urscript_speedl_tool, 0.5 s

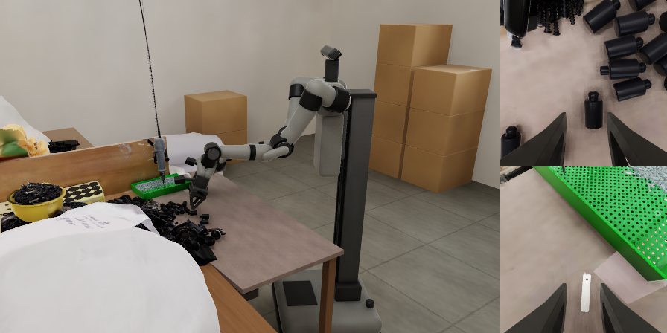R -272 789 1885, -71 71 6, 8 -1 100, 28. L -236 771 1650, -36 93 -7, -20 0 98, 34. Base. Camera 822, 0 34 94, 100 0 0

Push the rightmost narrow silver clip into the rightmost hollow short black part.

speedl(in_tool([-0.001, 0.001, 0.001, 0.00, 0.01, 0.01]), a=5) # right
rq_move(174) # right
speedl(in_tool([0.013, 0.005, 0.007, 0.04, 0.03, -0.01]), a=5) # left
rq_move(153) # left
set_base([0.000, 0.000, 0.000])
